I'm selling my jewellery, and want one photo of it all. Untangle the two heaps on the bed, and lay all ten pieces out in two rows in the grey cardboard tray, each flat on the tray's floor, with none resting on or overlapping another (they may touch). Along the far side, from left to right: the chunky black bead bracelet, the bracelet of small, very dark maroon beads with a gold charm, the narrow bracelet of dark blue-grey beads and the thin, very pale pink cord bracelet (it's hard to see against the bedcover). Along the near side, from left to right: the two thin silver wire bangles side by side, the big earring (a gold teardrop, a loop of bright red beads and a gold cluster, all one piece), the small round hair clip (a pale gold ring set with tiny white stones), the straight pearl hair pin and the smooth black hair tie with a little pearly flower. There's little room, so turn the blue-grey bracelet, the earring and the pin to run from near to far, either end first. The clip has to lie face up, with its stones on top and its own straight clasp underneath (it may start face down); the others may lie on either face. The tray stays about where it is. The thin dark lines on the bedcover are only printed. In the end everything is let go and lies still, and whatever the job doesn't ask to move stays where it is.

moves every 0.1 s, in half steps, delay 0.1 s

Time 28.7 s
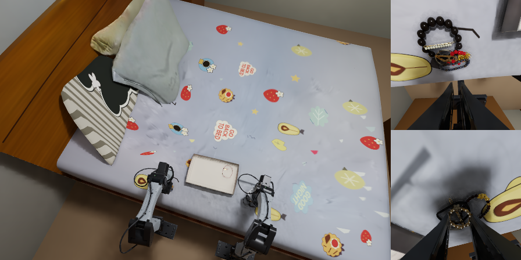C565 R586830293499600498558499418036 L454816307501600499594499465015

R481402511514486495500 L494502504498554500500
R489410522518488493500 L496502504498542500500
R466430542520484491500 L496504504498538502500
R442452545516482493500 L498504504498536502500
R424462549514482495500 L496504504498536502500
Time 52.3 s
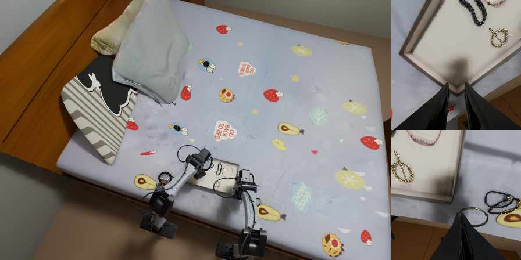C565 R559819299496600500599504489004 L501813330505600505548502412031

R426478547506508504500 L429518475496542506500
R426476549506508504500 L429518475496542504500
R426476547506508504500 L431520473496542506500
R424478547506506504500 L431518473496542504507
R424478547504506504500 L431518473494544506507
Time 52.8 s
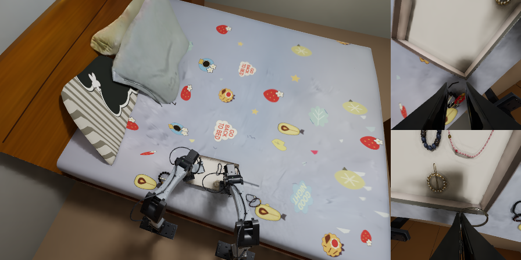C565 R543821306493600497599507489004 L487813327504600504528503404034

R426478547504506504500 L431520473494542506500
R424478547504508504500 L429520471494542506500
R422476546506508506500 L427522467492544506500
R424476547506506506500 L429520469494542506500
R424476545506506506500 L431522469492544506508
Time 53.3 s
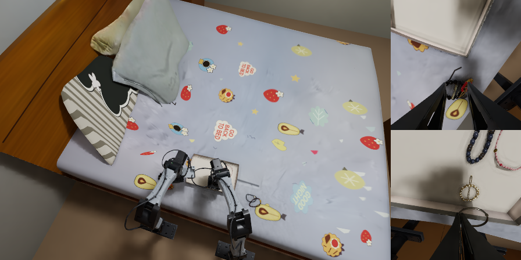C565 R527822313490599495599509488004 L473813324502600503507503400039

R424478545504506506500 L431522467492544506508
R428478543504506504500 L433522469492542506500
R448478534506504504500 L453520472492534506500
R459476530506504504500 L461520472492530506500
R463472528506504504500 L461522472490526506500
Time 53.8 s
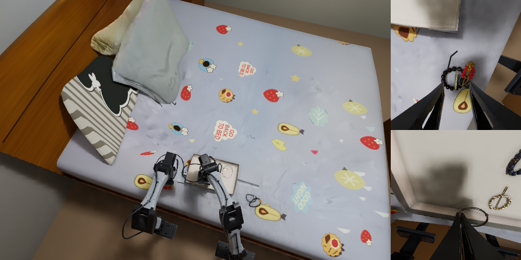C565 R513823319488599493598511487004 L462812322502600504487504401046

R463474530508504502500 L459524472490524506500
R465476524506502502500 L465522472490522506500
R471476521506502502500 L471522473490518506500
R475476521506502502500 L475522475490516506500
R479476519506502502500 L475522475490514506500
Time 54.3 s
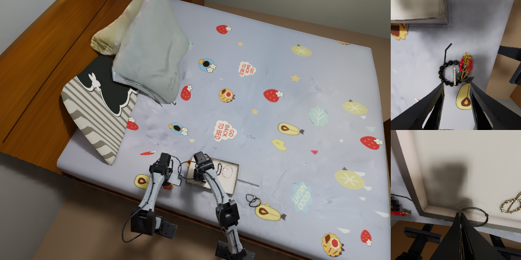C565 R507822322487599493598512485004 L457813321501600504476504403046

R479476519506502502500 L475522475490512506500
R479476517506500502500 L475520473490510504500
R481476517508500502500 L479522475490510504500
R485478513508500502500 L483522475490508504500
R491476512508500502500 L489522477490506504500
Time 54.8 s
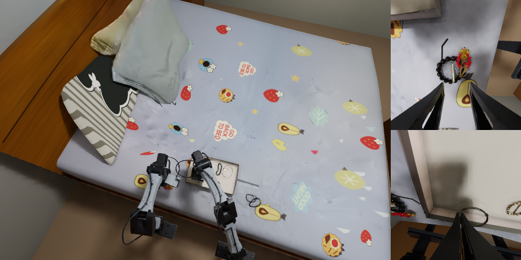C565 R504822323486599492598513485004 L454813320501600504471504404046

R493476512506500500500 L491522478490504504500
R496476510506500500500 L491520478490504504500
R495478512508500500500 L491520478490502504500
R496478510508500500500 L493516484492502504500
R498478508506500500500 L494510490
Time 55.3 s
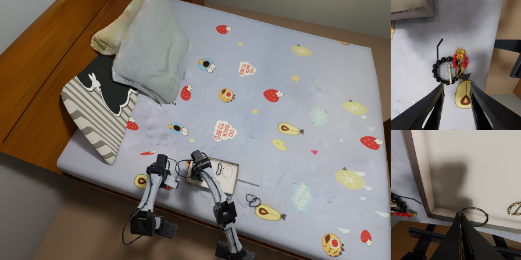C565 R503822324486599493598513485004 L453814318500600501469501405046

R500482506 L496506494
R500488504 L498504498
R502494502
R502494502
R502494500
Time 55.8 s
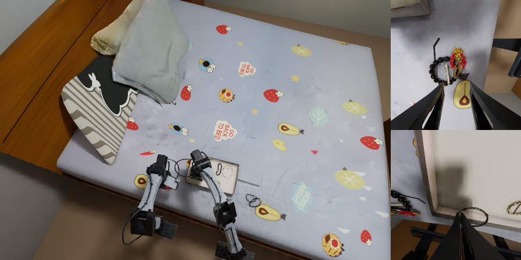C565 R503820325485599494598514485004 L452815318499600500468500405046

R502496500
hold
hold
hold
hold
hold
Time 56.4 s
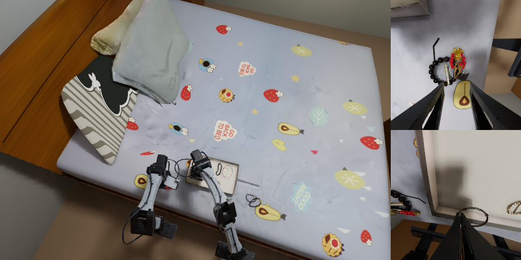C565 R503820325485599495598514485004 L452815318499600499468499405046

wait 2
R502518502502502502500 L510514494506510496500
R504538502 L521526487512522493500
R506534494 L529532481518532491505
R508516490 L537524484523538487505
R504500496 L543524484521542485500
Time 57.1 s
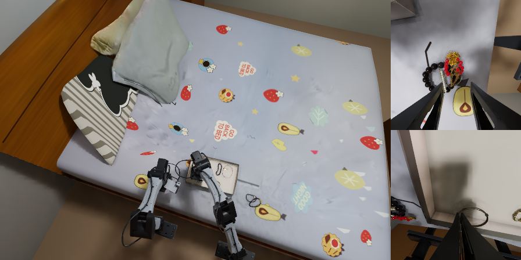C565 R503825325485599494598514485004 L453821315500600503460503408050

R504496498 L543526482519542485500
R504496498 L535514488515532487500
R504496498 L526500493510520490500
R502496498 L522492503508512492500
R502494500 L520492505506508492500
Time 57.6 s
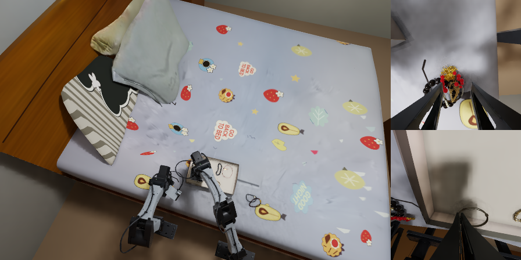C565 R503825324485599494598514485004 L457826311505599510445511417051

R500496500 L518492505506506492500
L516492505506506492500
L514492505504504494500
R500510500 L510504504
R500520500 L508516504
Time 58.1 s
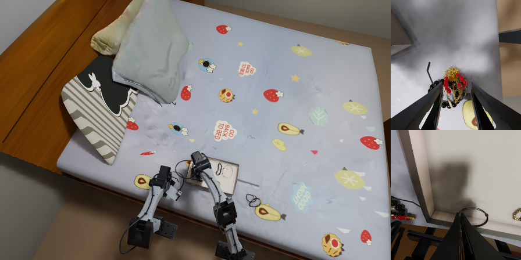C565 R503825324485599495598514485004 L459826312508599512443515419051

R502526498 L504524502
R502526498 L500526498
R502522498 L500524498
R502520498 L500524498
R502520498 L500522498
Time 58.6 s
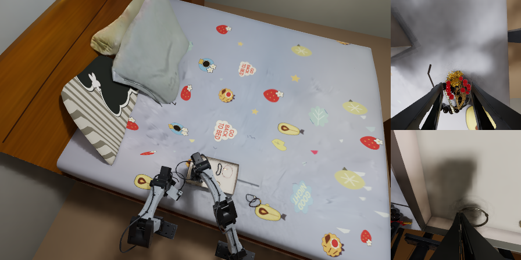C565 R503829324485599495598515485004 L460829313509599514443517420051

R502520498 L500524498
R502516500 L500520496
R502512498 L498514496
R500508500 L498510496
R502508500 L498508498
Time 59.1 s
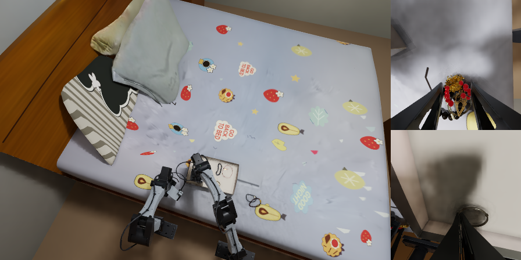C565 R503831324485599495598515485004 L460831313509599514442517420051

R502508500 L498508498
R502506500 L498508498
R502506500 L498506498
R502506500
R500506500
R502506500
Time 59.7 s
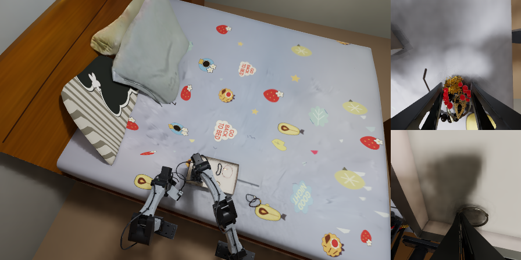C565 R503831324485599495598515485004 L460832313509599512442515420051

R500506500
R500506500
R502506500
R500506500
R500506500
R500506500
R500506500
R500506500
R500506500
R500506500
R500506500
R500504500
R500504500
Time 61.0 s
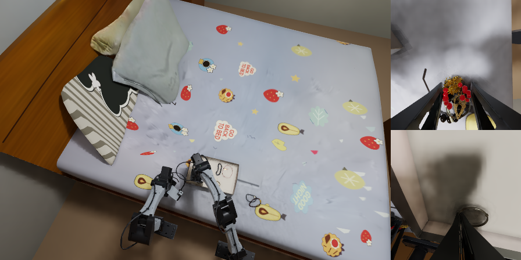C565 R503832324485599495598514485004 L460832313509599512443515419051

hold
hold
hold
hold
R500500500500500502514 L500500500500500500495
R500500500500500502509 L500500500500500500495
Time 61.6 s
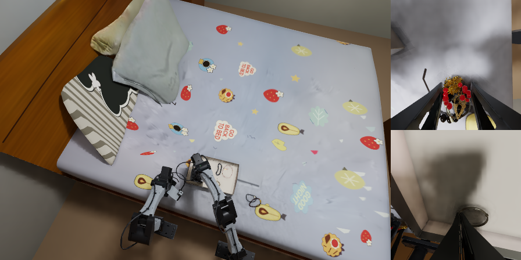C565 R503832324484599495598515485006 L460832313509599512443515419050

L500500500500500500492
R508502498 L500500500500500500492
R506502498 L500500500500500500492
R506502498 L500500500500500500492
R506502498 L500500500500500500492
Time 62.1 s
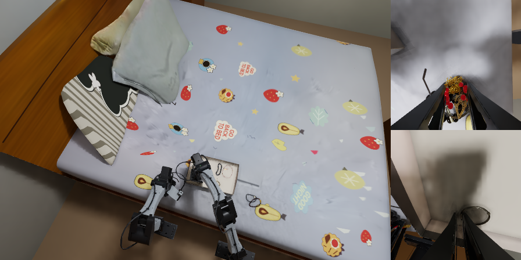C565 R502832324482598495597517485013 L460832313509599512443515419037

R506502498 L500500500500500500492
R506502498 L500500500500500500495
R506502498 L500500500500500500495
R506502498 L500500500500500500506
R504502498
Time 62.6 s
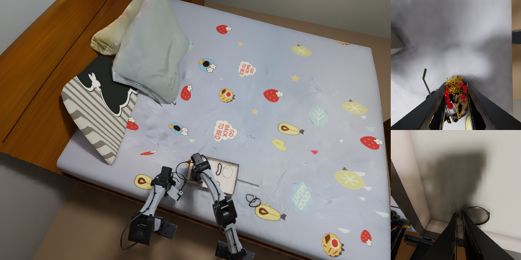C565 R502832324483598495597516485013 L460832313509599512443515419036

R504502498
R504502498
R504502498
R504500498
R504500498
R504502498
R500494506504500500500 L502492510504500498500
R497486514506500502500 L503484520508500498500
R497470512 L505464518506496498500
R497452512 L505444516504494496500
R497426516506516500500 L505422520504480492500
R485404521510530504500 L507410524505466488500
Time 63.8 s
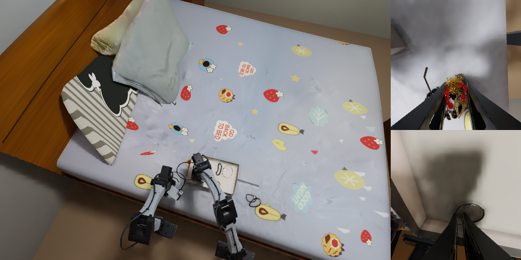C565 R504830323485599493598513483013 L460829313508599510444513418037

R489408518510542504500 L515416525505456486500
R499416512508550504500 L523426525503450484500
R522424503510552504500 L539442524501448482500
R542424502514554507500 L551450524499448482500
R558430491512554505500 L569464523495448482500
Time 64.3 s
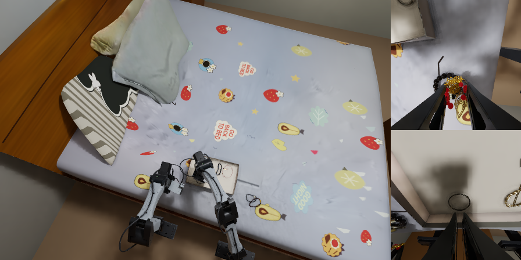C565 R509824322489599492591507459013 L462818315510599511468513406037

R563446487510554504500 L577476522493446482500
R561460485508552504500 L579482522491444482500
R559466483508552502500 L579482522491442482500
R559464485508550502500 L581480528493442480500
R561462485510550502500 L581480528493442480500
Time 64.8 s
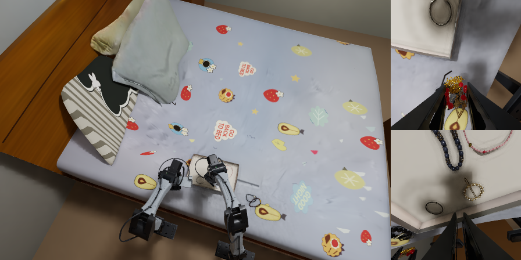C565 R526821317491599495572503430013 L475818317514599507499507400037

R563464487510550502500 L581480528493444480500
R563464487510550500500 L583480526493444482500
R561466487510550500500 L583480526491444482500
R561468489510550500500 L583480526491444482500
R563468489510550500500 L583480526491444480500
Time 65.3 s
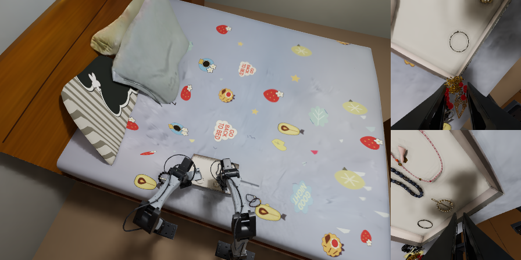C565 R543821311493600495545499411013 L489818320518598507532500405037

R565470489510550498500 L583480526493444482500
R565470489510550498500 L583480524491444482500
R565472489510550498500 L583480524491444482500
R566472491510550496500 L583480526491444482500
R566472491510548496500 L583480524491446482500
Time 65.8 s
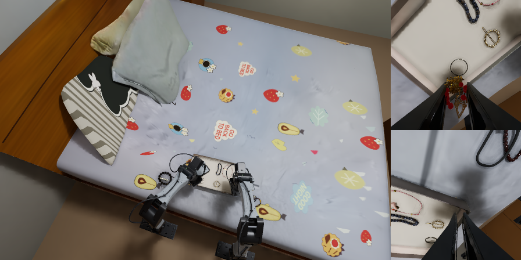C565 R559821305495600495513495401013 L503819323523597508561492421037

R540472500510534496500 L561480519495460486500
R536472502510530498500 L555480517495464486500
R532474501510528498500 L555478519497466488500
R536474498510530498500 L559480521497468488500
R522472503512522499500 L545480516498476490500
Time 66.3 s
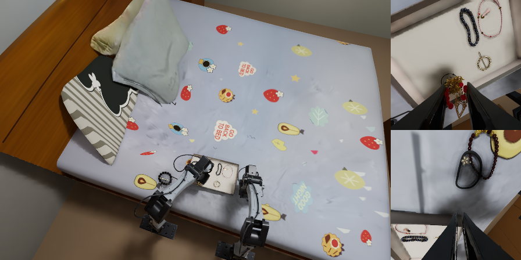C565 R570822301497600493489493401013 L513819325526596509578485439037

R516470507512518497500 L537480516500480490500
R514470509512516499500 L537478518500482490500
R518472507512516499500 L539480518502484490500
R516472509512514499500 L537480516502486492500
R512474509512512499500 L533482514502488492500
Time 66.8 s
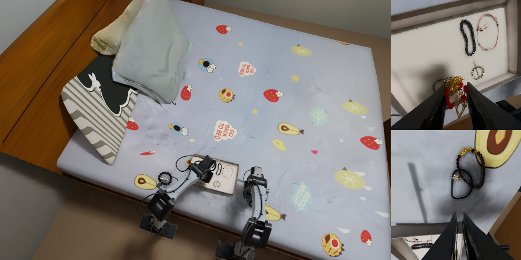C565 R576822299497600493477493403013 L517819326528596510584481450037

R510472510512510499500 L531480515502488494500
R510472510512510499500 L531480515502488494500
R510472510512510497500 L529480515502490494500
R503472512512508497500 L524482511504494494500
R499472514512504499500 L520482511504496496500
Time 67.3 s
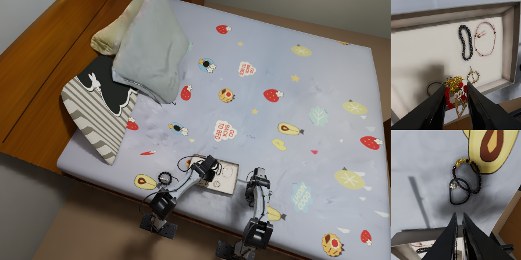C565 R579822298498600492471492405013 L521819327529595510587478457037

R495472516512502499500 L518482511504500496500
R495472516512502499500 L518482511506500496500
R495472518514502499500 L518480511506500496500
R495470518514502499500 L516480511506500496500
R495474516512500501500 L514484509
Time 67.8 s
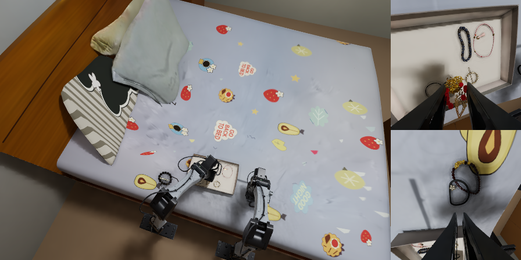C565 R579821298499600493469493405013 L522819327530595511588477458037

R495482514508500500500 L506492506
R493490514 L502496502
R495492512
R497492512
R498494510
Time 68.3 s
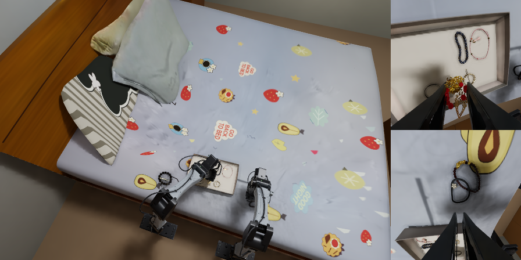C565 R579819299499600496468496405013 L523817328531594512588477457037

R498496506
hold
hold
hold
R510514502502502498500 L500518504500512500500
R522530503506504498500 L500536506500522500500
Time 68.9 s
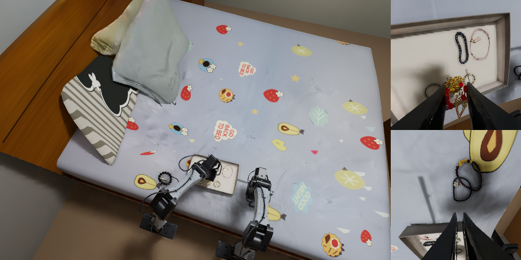C565 R579819300499600498468498405013 L523817328531594512587477457037

R528544493504506498500 L498536502500522500500
R527556475498506500500 L492530494496516502500
R519546471494504502500 L488522489494510502500
R509530472492502504500 L487520487492508502500
R503522476492500504500 L487520487492506502500
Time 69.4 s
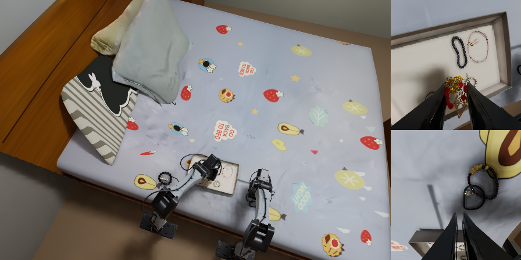C565 R584824303501600506465506407013 L525819330532594513584479450037

R501520478492498502500 L486520489492504502500
R501522476492498502500 L486520489492504504500
R501522476492498502500 L490514492494502502500
R503516480492498502500 L494510492
R502518490 L496514494
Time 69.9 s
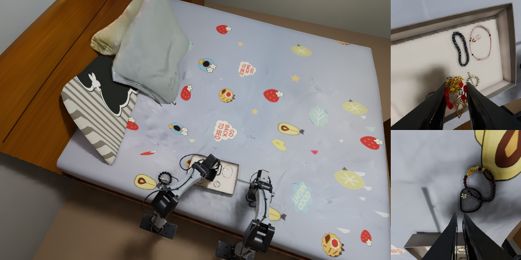C565 R584825301500600504464504407013 L524821329532594510583478448037

R502524494 L498520498
R500530496 L500524502
R500532496 L502524502
R500532496 L502520502
R500534494494502502500 L502518504
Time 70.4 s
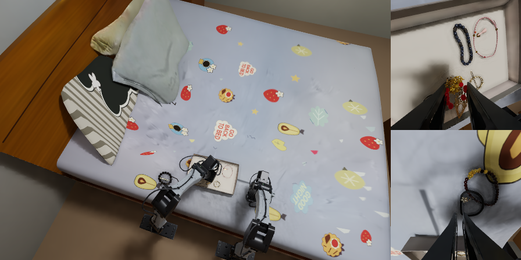C565 R584827301501600505465505406013 L523826328531595509583477448037

R498536494494502502500 L502516504
R498538492492502502500 L502518502
R498534492492500502500 L500514502
R498528492492500502500 L500508502
R498524492492502502500 L502502504
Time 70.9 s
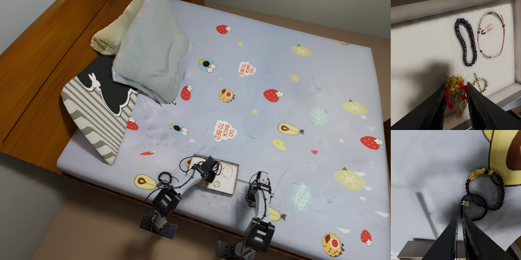C565 R584830301501600506465506406013 L523829328531595508583477449037

R498522494492502502500 L504500504
R498522494492500502500 L504500504
R498522494492500502500 L504500504
R500516496
R500508498
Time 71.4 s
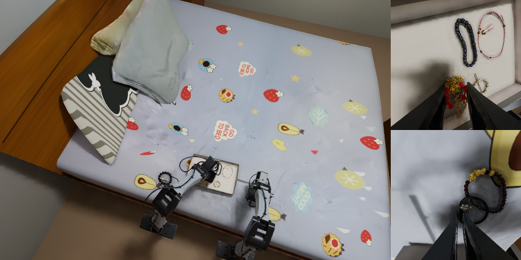C565 R584832301500600503465503406013 L523829328532594509583477448037

R500504498
R500504498
R500504498498500500495 L500498502502500500514
R500504498498500500495 L500500502502500500511
R500504498498500500495 L498500500500500500505
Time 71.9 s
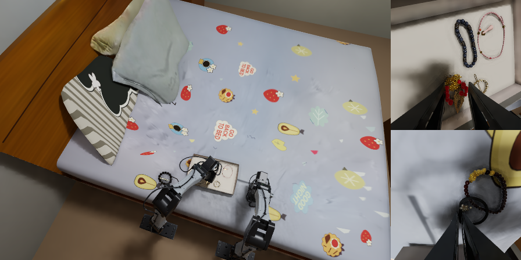C565 R584832301500600503465503406008 L523829328532594509583477448045

R500504498498502500495 L498500500
R500504498
R500504498
R500504498
R500504498498500500506
R500504498
R500504498
R500504498
R500504498
R500504498
R500504498
R500504498
R504496508502500498500 L506490506504500498500
R507490516504500498500 L513480515506500496500
R507468516504496498500 L513464513506500496500
R507448516504494498500 L511448513506500496500
R507428518508478498500 L505416514508512500500
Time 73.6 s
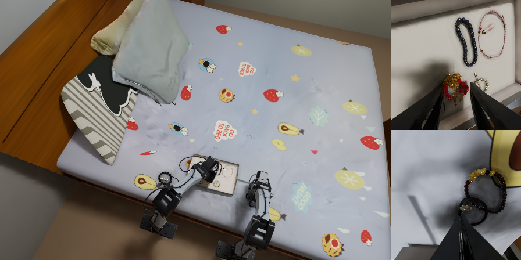C565 R584832300499600502465501406003 L523829328531595508583477449047

R509414522512464497500 L497388514510526504500
R505420524514458497500 L475400515516532501495
R499428526516458499500 L455428514518532499495
R493432524516460499500 L434450503516532501500
R483438527518460501500 L422464492512532505494
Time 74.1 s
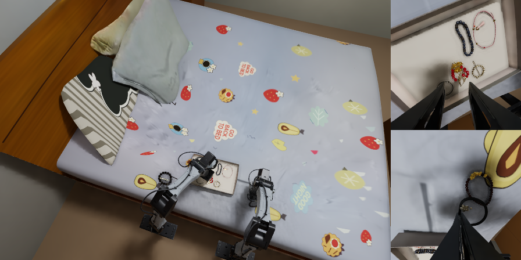C565 R584825300498600498483498401003 L516818328526597504577482439043

R472442533518460501500 L419474486512532507495
R464444532518460503500 L419478486512534507500
R468446533518470501500 L446478490510526502500
R464454532518470503500 L446480492510526502495
R458456534516468503500 L436482489510528504495
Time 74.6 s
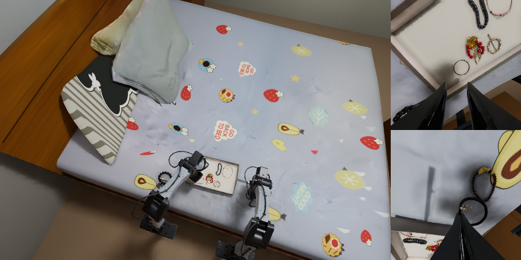C565 R581822302497600498503498400003 L500817325520598501567487427037

R448458536516464503500 L419484486510530506500
R458460532516472503500 L444480493512524505500
R461466530514472503500 L444482491512526505495
R459466530514470505500 L436486489510526506495
R450468534514466505500 L417486486508528508500
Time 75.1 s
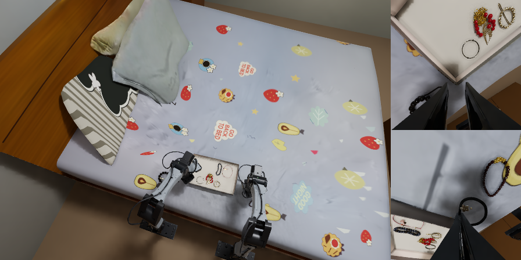C565 R574821304496600499519500402003 L487817323516599499558489419030

R442472535512464507500 L414484488510532508495
R440474535510462506500 L415486486512534509495
R438478535510462506500 L415488486512536511500
R440478533510462506500 L415490484510536510495
R442478531510462506500 L413490486509536512495
